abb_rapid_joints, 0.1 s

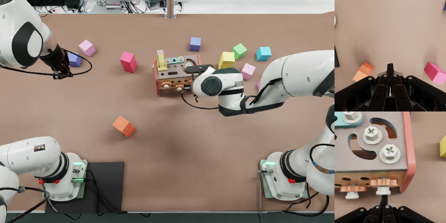R joints 58 12 -9 -136 -53 159 92, 387 -111 118, 45 4 -89, 10 -100 1, 1. L joints 14 -44 -26 -145 -18 104 -92, 330 422 341, 0 0 -100, 100 1 0, 1. Camera -87 27 1040, 35 0 -94, 0 -100 0
T_ROB_R: MoveAbsJ [57.7,11.5,-9.3,-135.8,-53.4,159.5,92.5], vmax, fine, tool0;
T_ROB_R: g_MoveTo 0.6;
T_ROB_L: MoveAbsJ [13.6,-43.9,-26.3,-145.2,-17.8,104.2,-92.2], vmax, fine, tool0;
T_ROB_L: g_MoveTo 0.7;

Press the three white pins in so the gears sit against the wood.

T_ROB_R: MoveAbsJ [57.3,11.6,-9.0,-135.3,-52.2,159.5,91.2], vmax, fine, tool0;
T_ROB_R: g_MoveTo 0.1;
T_ROB_L: g_MoveTo 0.0;
